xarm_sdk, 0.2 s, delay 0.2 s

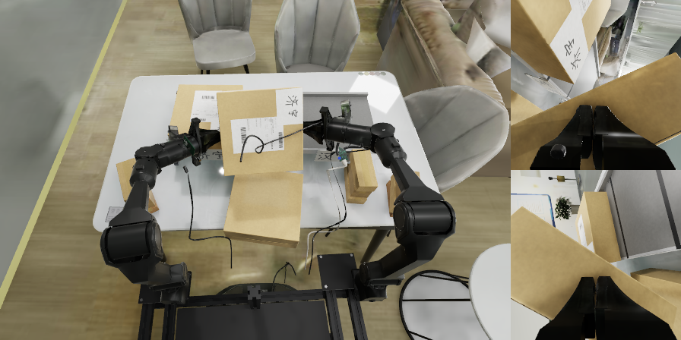R 400 -107 276, 45 82 -34, -18 -29 -94, 0. L 379 165 268, 60 -74 -30, 31 -13 94, 0. Camera -136 49 954, 50 0 -87, -1 -100 -1
right.set_servo_cartesian([399.9, -107.5, 276.3, -110.1, 0.6, -29.2])
right.set_gripper_position(0)
left.set_servo_cartesian([379.5, 165.4, 267.8, 107.7, 8.9, 41.9])
left.set_gripper_position(0)

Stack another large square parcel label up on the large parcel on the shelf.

right.set_servo_cartesian([414.3, -52.9, 299.8, -110.0, 19.1, -30.4])
right.set_gripper_position(2)
left.set_servo_cartesian([406.3, 174.5, 293.2, 109.5, 28.1, 46.2])
